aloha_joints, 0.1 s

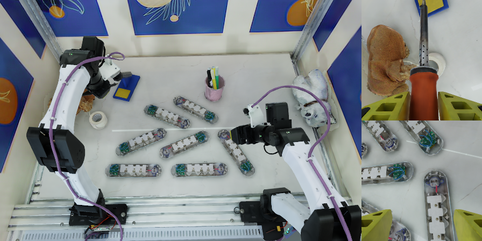R joints 5 57 41 -39 -24 -4, 253 -213 145, 48 46 -75, 38 -87 -30, 59. L joints -6 102 107 -75 -12 35, 397 301 227, 32 19 -93, -55 -76 -34, 25. Camera -164 -6 956, 50 1 -86, -2 -100 -2
[-0.102, 1.784, 1.859, -1.313, -0.209, 0.609, 0.27, 0.096, 0.996, 0.720, -0.679, -0.426, -0.072, 0.63]

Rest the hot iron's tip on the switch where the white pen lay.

[-0.099, 1.791, 1.901, -1.289, -0.231, 0.613, 0.00, 0.096, 0.996, 0.720, -0.679, -0.426, -0.072, 0.65]
